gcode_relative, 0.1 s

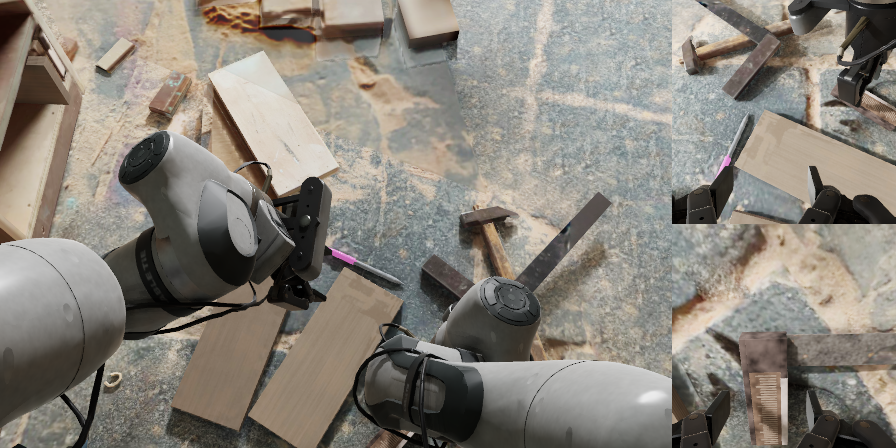R 302 -85 41, -23 15 -96, -53 -85 0, 67. L 438 88 177, 6 -50 -86, -100 -9 -1, 66. Camera 125 -3 1078, 40 9 -91, 22 -98 0

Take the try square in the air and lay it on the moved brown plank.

T1 G91 G1 X-1.4 Y0.5 Z-5.0 A0.0 B0.0 C0.0 S66.5
T2 G91 G1 X0.0 Y0.0 Z0.0 A-0.1 B0.1 C0.2 S67.2
